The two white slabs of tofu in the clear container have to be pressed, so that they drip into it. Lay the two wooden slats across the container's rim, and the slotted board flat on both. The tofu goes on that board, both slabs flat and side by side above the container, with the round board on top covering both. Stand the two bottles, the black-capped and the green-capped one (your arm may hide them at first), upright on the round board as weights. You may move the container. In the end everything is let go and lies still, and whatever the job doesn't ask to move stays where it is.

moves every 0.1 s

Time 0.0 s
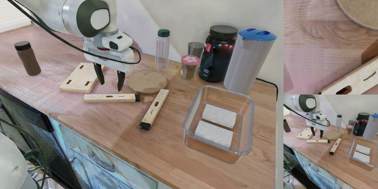C538 R472598391498600501586502448080e425480294

R500486500
R500473500
R500457499
R499454498
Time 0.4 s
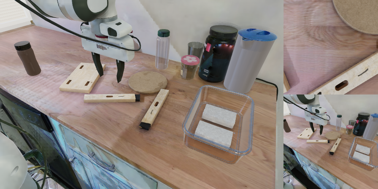C538 R472585391498600501586502448080e422480290

R499454499
R499454500
R499454500
R499454499
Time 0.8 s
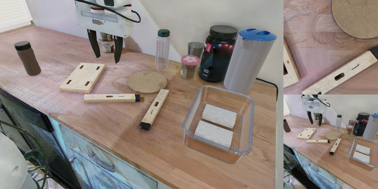C538 R472566391498600501586502448080e420481285

R499454499
R499454499
R499473499
R500493499
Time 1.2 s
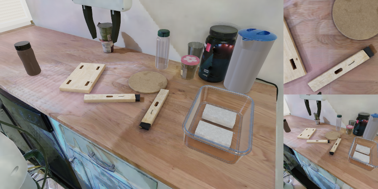C538 R472551391498600501586502448080e419481284

R500505500
R501501501
hold
hold
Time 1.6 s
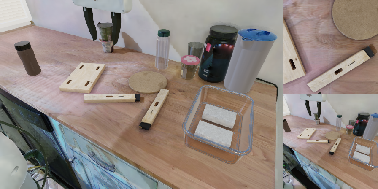C538 R472552391498600501586502448080e419481284

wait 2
R505502500500503500500e501500502
R521506498500511500500e503499508
R544514495500522500500e507498516
R565521490500531500500e513497524
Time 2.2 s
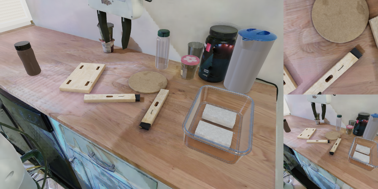C538 R485555389498600502570503429080e421480288

R577526482499538500500e518498527
R584529472499543500500e522499527
R587532461499545500500e526500524
R584533452499545499500e529502520
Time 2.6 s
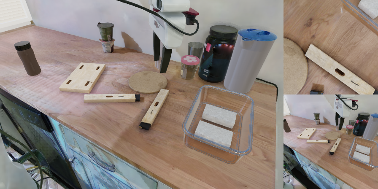C538 R521568373498600502510502401080e431480298

R576532445499543499500e530503514
R565530444499539499500e528504510
R552526447499533499500e525504506
R537520459499524499500e519504504
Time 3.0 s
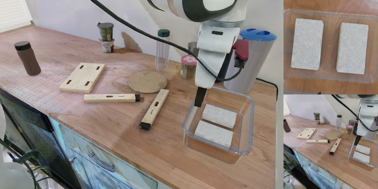C538 R547581350500600501456500410080e442482301

R520511477499514499500e511502502
R507503494499505499500e504501501
R501500502
R500500502
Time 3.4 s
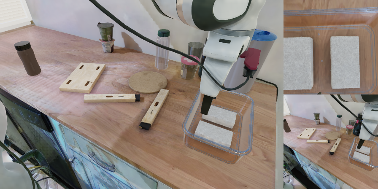C538 R550583346500600500449500414080e444482302

hold
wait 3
R508512496500499500494
R517523492500499500494
R521528490
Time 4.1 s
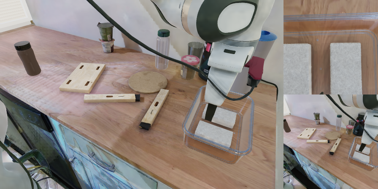C538 R554589343500600499449500414075e448483303

R517527493500498500500
R512527496
R508519497
R505523498
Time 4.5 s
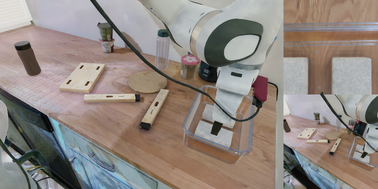C538 R559599341501600499451499413075e456486305

R502526500
R501521500
R502517501
R500512500
